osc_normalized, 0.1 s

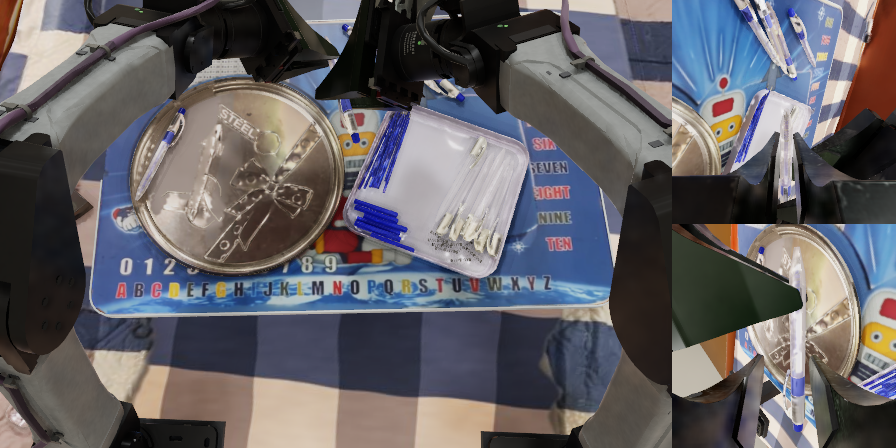R 400 28 125, 26 77 -59, 16 -63 -76, 37. L 452 47 125, 48 -64 -60, 18 -60 78, 10. Camera 53 8 733, 30 3 -95, 4 -100 -2

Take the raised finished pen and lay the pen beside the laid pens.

[0.000, 0.002, 0.004, 0.004, -0.004, 0.001, 0.38, 0.000, 0.000, 0.000, 0.000, 0.000, 0.000, 1.00]
